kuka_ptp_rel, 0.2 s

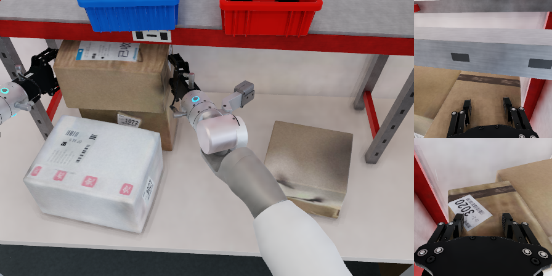R joints 63 -9 -43 -35 129 -5 -14, 744 115 277, 86 46 -23, -26 1 -97, 50. L joints -48 27 5 -52 -123 26 28, 738 368 278, 93 -26 -26, 27 0 96, 50. Camera 107 -17 868, 61 5 -79, 9 -100 0

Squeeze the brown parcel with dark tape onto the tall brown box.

R: PTP_REL {A1 -0.09, A2 0.01, A3 -0.56, A4 1.05, A5 0.45, A6 0.77, A7 1.36}
R: GRIP(50.0)
L: PTP_REL {A1 -0.06, A2 -0.04, A3 0.10, A4 1.07, A5 0.07, A6 0.67, A7 -0.92}
L: GRIP(50.0)
